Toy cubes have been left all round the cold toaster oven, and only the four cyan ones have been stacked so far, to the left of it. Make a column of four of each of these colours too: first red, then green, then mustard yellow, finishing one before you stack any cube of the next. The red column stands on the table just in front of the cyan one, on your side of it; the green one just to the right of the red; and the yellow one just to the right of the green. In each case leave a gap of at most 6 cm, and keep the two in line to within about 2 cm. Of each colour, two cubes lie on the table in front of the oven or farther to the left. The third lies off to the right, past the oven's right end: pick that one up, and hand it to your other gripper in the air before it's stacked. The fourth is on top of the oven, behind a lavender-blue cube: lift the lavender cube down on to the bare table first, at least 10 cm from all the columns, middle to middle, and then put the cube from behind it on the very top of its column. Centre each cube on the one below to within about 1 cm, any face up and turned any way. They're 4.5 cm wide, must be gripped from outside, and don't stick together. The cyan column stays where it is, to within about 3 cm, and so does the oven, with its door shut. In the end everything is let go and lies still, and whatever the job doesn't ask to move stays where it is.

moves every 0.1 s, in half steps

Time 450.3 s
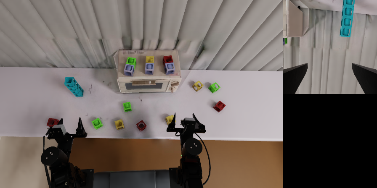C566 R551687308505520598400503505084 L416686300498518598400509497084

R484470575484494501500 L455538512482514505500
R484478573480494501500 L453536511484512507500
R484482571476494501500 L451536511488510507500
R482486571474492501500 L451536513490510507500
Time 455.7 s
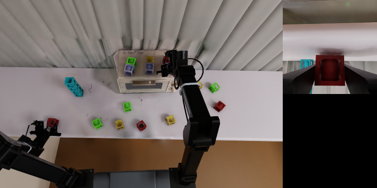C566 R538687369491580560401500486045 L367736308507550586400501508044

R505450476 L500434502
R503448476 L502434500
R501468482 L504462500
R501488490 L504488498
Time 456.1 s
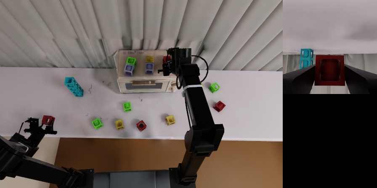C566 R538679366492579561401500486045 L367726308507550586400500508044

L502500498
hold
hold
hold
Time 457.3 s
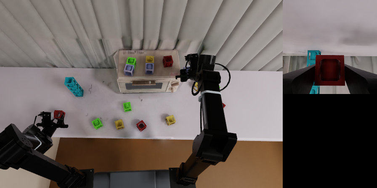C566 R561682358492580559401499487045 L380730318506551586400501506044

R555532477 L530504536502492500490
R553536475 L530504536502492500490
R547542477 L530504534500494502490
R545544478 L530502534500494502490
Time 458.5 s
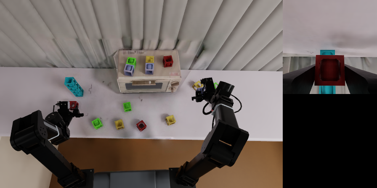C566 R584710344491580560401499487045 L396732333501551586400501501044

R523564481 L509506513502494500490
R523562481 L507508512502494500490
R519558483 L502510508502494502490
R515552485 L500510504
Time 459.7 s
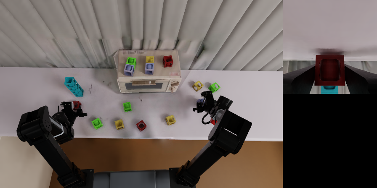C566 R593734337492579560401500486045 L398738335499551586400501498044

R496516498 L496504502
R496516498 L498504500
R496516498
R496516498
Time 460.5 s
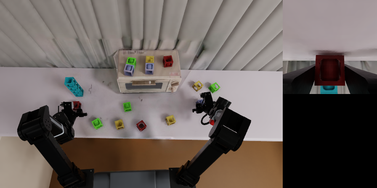C566 R593738337492579560401500486045 L397738335498551586400500497044

R494504498
R494504496
R494504496
R494504498
R496502500
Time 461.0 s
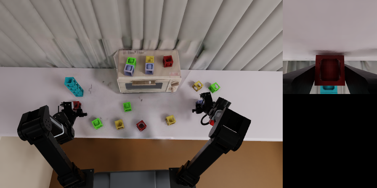C566 R593739337492580560401500486045 L397738335498551586400500497044

hold
hold
hold
hold
R500500500500500500520 L500500500500500500520
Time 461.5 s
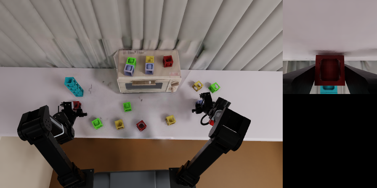C566 R592739337491579560401500486045 L397738335498551586400500497044

R500500500500500500520 L500500500500500500520
R500500500500500500515 L500500500500500500516
hold
hold
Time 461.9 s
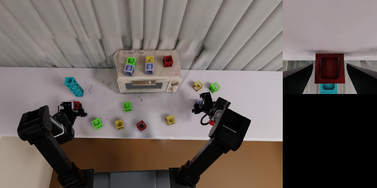C566 R592739337491579560401500486063 L397738335498550586400500497063

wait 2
R500486498 L500476500
R500470498 L500452498
R502456500 L502440500500506502500
R502452500 L508450494498510504500
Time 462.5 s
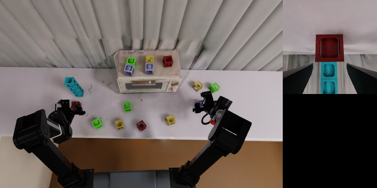C566 R592734337491579560401500486063 L398729335498550587400499498063

R506456498502494502521 L535466488496526508521
R510460497506488504521 L553474481493536512521
R524468495510482507512 L569484478493544512512
R532474496514478507500 L575486478495546512500
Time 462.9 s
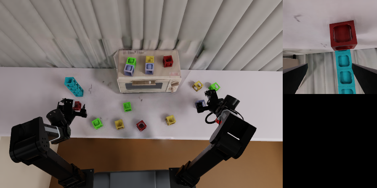C566 R595727336484576563402497479083 L407724332512552584402493519084

R538482496514476507500 L575492476495546512500
R536490496514474505500 L573492478495546512500
R534492496514472505500 L571496478495546512500
R534494494514474505500 L571496478495546512500
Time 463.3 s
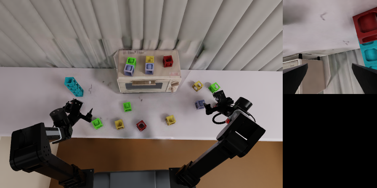C566 R603725336472570566407497464083 L420722329530556577412487545084

R530496494512476505500 L571496476495546512500
R526496493512476505500 L569496476495546510500
R524498495512478505500 L569498476495546510500
R522500493510480507500 L569498476495546510500
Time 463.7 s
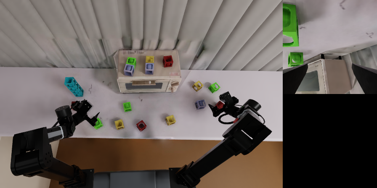C566 R610725336462564567412498452083 L432722325545561565428482567084

R518500493510482507500 L569498476495546510500
R516500493508484506500 L567498476495546510500
R514500493508486506500 L570498474495546510500
R514500493508486506500 L570498472496546508500
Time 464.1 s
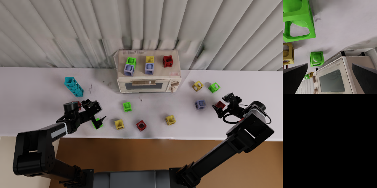C566 R614725336454559566417499444083 L444722322556567549451480585084

R512500493508486506500 L572498472496546508500
R510502493506488506500 L572498470494546508500
R506502492506490506500 L574500468493546510500
R506500492506490506500 L572502468493544510500
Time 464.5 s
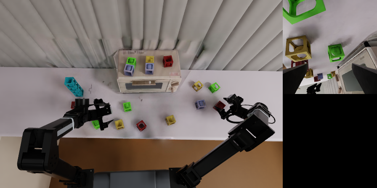C566 R617726335449556565422500438083 L458722317563572530478480595084

R506500492504490506500 L572504468493542510500
R506500492504492506500 L570504470493542510500
R504500492504492506500 L570506470493542512500
R504500492504492506500 L568506468493540512500
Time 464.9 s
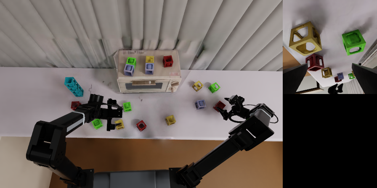C566 R619727335445553564425501434083 L470723314564576513502481598084

R502500492502494506500 L568508466493540512500
R502500492502494506500 L566508468493542510500
R502500494502496506500 L560508469493542510500
R500500494502496506500 L554508471493540510500
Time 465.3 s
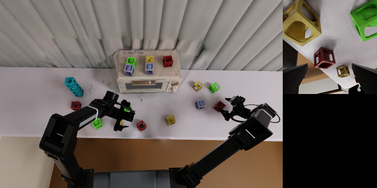C566 R620727334442552563427502431083 L484724309559580495528484595084

R498498494 L544508472493538512500
R496498496 L538508472491538512500
R498498496 L531508476491536512500
R498498496 L527508475491536510500
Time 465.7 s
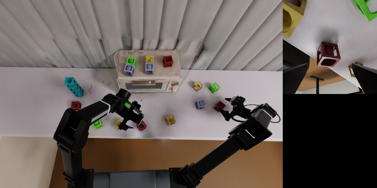C566 R620728334441551562428502430083 L493726306551584481550489586084

R498498496 L513504481494524506500
L509502480494522506500
L511502483494524508500
L511502483494520506500
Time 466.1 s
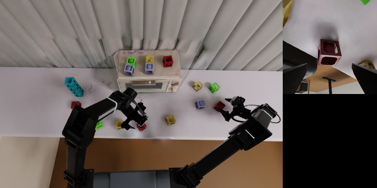C566 R620727334440550562428500431083 L497727304543586471565493576084

L505502482494518506500
L505502486494520506500
L505502486494518506500
L505502484494516506500
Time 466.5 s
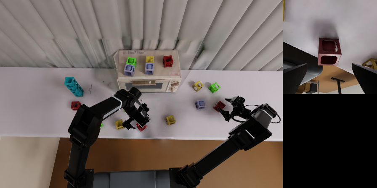C566 R620727334440550562428500431083 L499728304538586467572495570084

L503500486494516506500
L505500484494520506500
L503502484492520506500
L499500486492512506500
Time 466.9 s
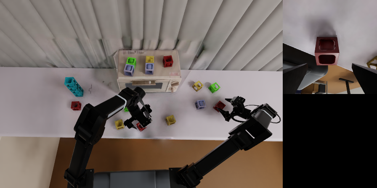C566 R620727334440550562428500431083 L501728303531587462579498561084

L495498488494506504500
L495498490
L497498490
L497498490
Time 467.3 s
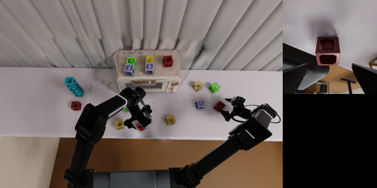C566 R620727334440550562428500431083 L500728303530587461580499560084

L497498490
L498498492
L498498494
hold
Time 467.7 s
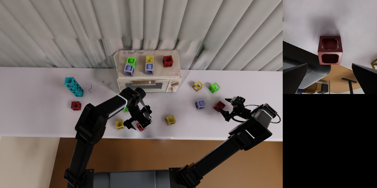C566 R620727334440550562428500431083 L500728302529587460580501560084

hold
hold
R500518500 L500518500
R500536500 L500538500
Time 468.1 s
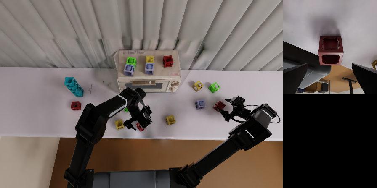C566 R620729334440550562428500431083 L500730301529587459580501560084

R502548500 L502548502
R500548500 L502546506
R500538502500500500460 L504536508502500498460
R502530502500500498460 L502530506502500498460
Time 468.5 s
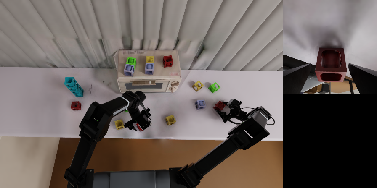C566 R620736334440550562428500431070 L500738301529586459580502559071

R502516502500500498460 L502516506502498498460
R500506504500500498474 L502506504502498498474
R500502502500500500481 L500502504502498498481
R500502502500500500481 L500502504502500500481
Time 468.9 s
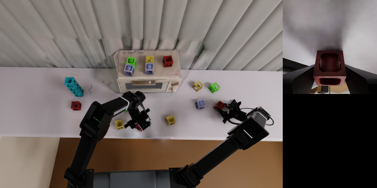C566 R620738334440550563428500431045 L500739301530586459580501560044

R498502502500500500481 L500502504502500500481
L500504504
R498478500 L500478504
R498456498 L500454504
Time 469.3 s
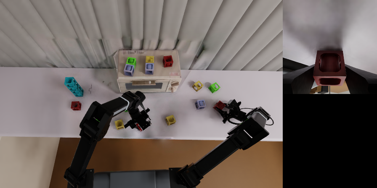C566 R620737334440549563428500431045 L500738301530586459580500560044

R500432500 L500432502
R500426500 L500426500
R498452498 L498454496
R500478498 L496480496
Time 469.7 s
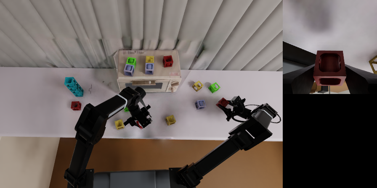C566 R620727334440550563428500431045 L501728302530587460581499559044

R500494498 L496496496
L498496498
L498496498
L498496498
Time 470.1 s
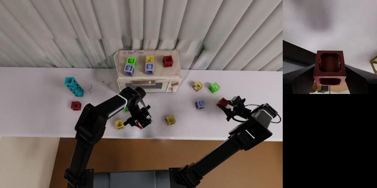C566 R620726334440550563428500431045 L500727302530586460581500559044

hold
hold
hold
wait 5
R476494499500498502490 L484496505500488500490
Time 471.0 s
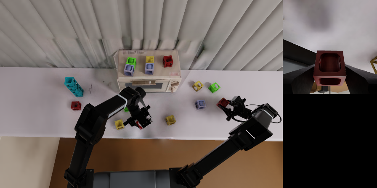C566 R619726333440550562428499431045 L500727301530587460580500560044

R452486495 L469492510500476502490
R434482498502496504490 L457488520500466500490
R430480502504496504490 L453488525500460500490
R428482502504496504490 L451488525500460498490
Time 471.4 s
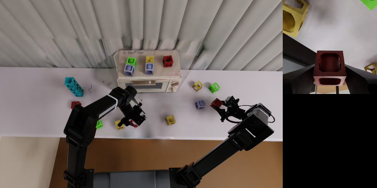C566 R609723332437549560430497429045 L492725304534587465569502573044

R428482502504498504490 L453488525500460498490
R428482502506498504490 L453490523500460498490
R428484502506498506490 L453492523502460496490
R428484502504498506490 L453492523502460496490
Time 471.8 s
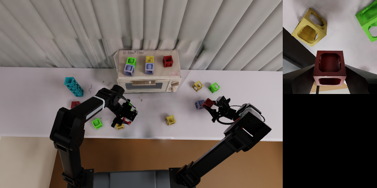C566 R593720331434547559432496427045 L480723308542588477545502589044

R428484502504498504490 L455492523500460496490
R428484502504498504490 L457494524500460496490
R428486502504498506490 L455494523500460496490
R428486500504498506490 L455494523502460496490
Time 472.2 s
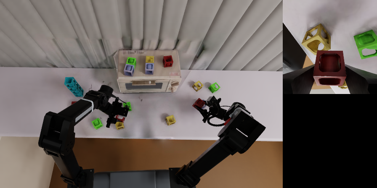C566 R579718329432545558433495426045 L470722311546588488522502598044

R426486500504498506490 L455494523502460496490
R426486502506498506490 L455494523502460496490
R426486502506496506490 L455494523502460496490
R428486500506496504490 L455494525502460496490
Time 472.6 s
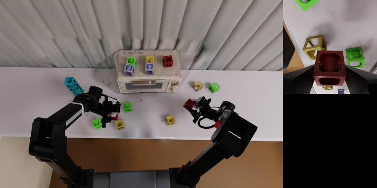C566 R564716328430543556435494424045 L461721314548588500496502600044

R428486500504498504490 L453496525504460496490
R426486500504498506490 L451496525504460498490
R426488502504498506490 L451496525504460498490
R426488502504496506490 L448496527504462498490
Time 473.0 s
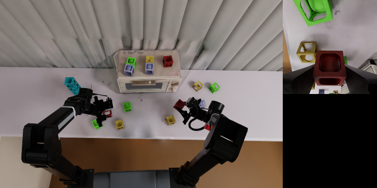C566 R550714327427541555437492422045 L451721317547587512472502596044

R428486502504496504490 L446496527504460498490
R428488500504498504490 L444496527504460500490
R428490500504498504490 L444498527504460500490
R428490502 L442498529504460500490
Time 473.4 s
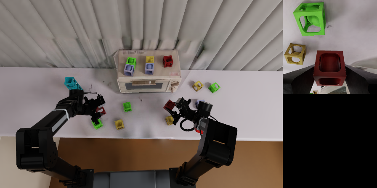C566 R537713325424539553440490421045 L442721320543587522452502587044

R430488502504498502490 L442498529504460500490
R430488502506498502490 L440496529504460500490
R428488502506500504490 L438496529504460500490
R428486502506500504490 L436496528504460500490
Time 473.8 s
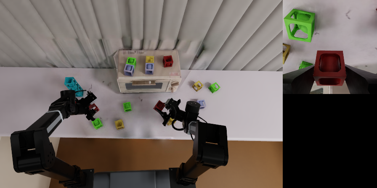C566 R521712324422537550442490419045 L430720324535587533429502570044

R428484502506500504490 L436496528504460500490
R428484502 L434498528504460500490
R428486502504500504490 L434498528504460502490
R428486502506500504490 L432498530506460502490
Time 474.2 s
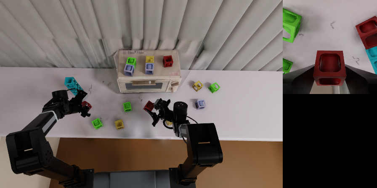C566 R509711323421536549444489418045 L420720327527588540415502553044

R428488500506500504490 L432498530506460502490
R428488500504500504490 L436498528504462502490
R428486500504500504490 L440498527504464502490
R434486502506500504490 L447500525504466500490
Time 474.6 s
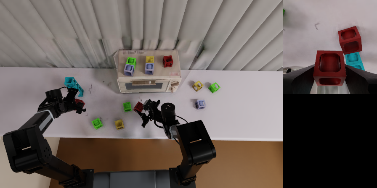C566 R493711321419535547447488416045 L408721331516588545405502530044

R440486503506500504490 L451500523506468502490
R450486503506500506490 L457502522506470502490
R454486503506500506490 L459502520506472502490
R460486504506500506490 L463504518504470502490
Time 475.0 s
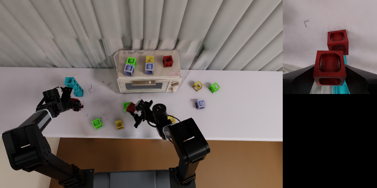C566 R484710321417533546448487415045 L401722332508588547401502512044

R462486504506500506490 L465504518504470502490
R468486504506500506490 L475508517506476502490
R472486504506500504490 L483510513506482504490
R484488505506500504490 L487506511504490504490
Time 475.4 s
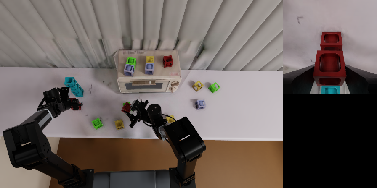C566 R478710320416531545450487415045 L398724333501588548400502499044

R486490505506500504490 L491506510504494502490
R484490503506500504490 L493508510506498502490
R484486503506500504490 L493508510506498502490
R486488505506500506490 L493506510
